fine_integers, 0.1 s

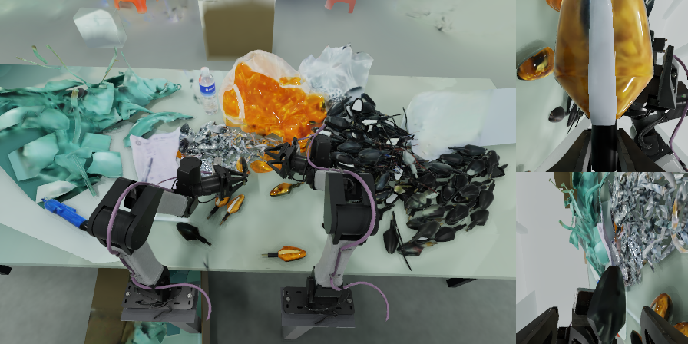R 415 -80 162, 41 88 -23, -10 -21 -97, 54. L 336 1 149, 38 -90 -19, 27 -8 96, 15. Camera -163 -43 901, 57 0 -82, 3 -100 2
41509,-8009,16152,-17742,3919,-3031,5443,33554,148,14906,16789,5410,1313,1496

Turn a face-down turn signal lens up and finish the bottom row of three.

40783,-10708,12833,-20851,1168,-5980,5452,30330,991,12351,20352,4308,4106,0
